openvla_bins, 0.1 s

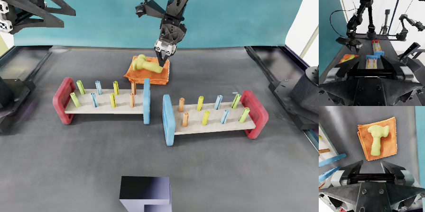R 20 -158 614, -23 65 72, 33 -65 69, 62. L -188 -178 364, 96 17 20, 4 65 -76, 66. Camera 398, 2 -72 -70

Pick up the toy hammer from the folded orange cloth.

127 128 130 128 129 127 233 128 128 128 128 128 128 255
